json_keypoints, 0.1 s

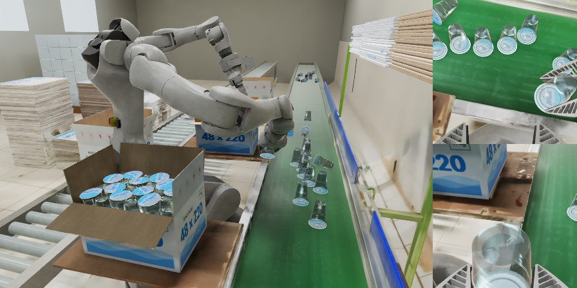R 504 -209 190, 47 61 -64, 78 -63 -2, 53. L 510 -80 351, 29 -33 -90, -67 -74 6, 57. Camera -375 -1036 646, 56 76 -34, 81 -59 0
{"right": {"points": [447.6, -282.5, 266.6, 476.0, -186.6, 190.9, 532.4, -232.3, 189.1]}, "left": {"points": [475.8, -40.5, 458.9, 484.4, -108.6, 353.2, 535.7, -51.3, 348.5]}}

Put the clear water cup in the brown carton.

{"right": {"points": [466.4, -226.9, 313.2, 500.4, -135.2, 238.0, 545.8, -170.0, 237.9]}, "left": {"points": [484.8, -51.7, 485.5, 491.0, -109.9, 373.8, 543.3, -52.5, 373.7]}}
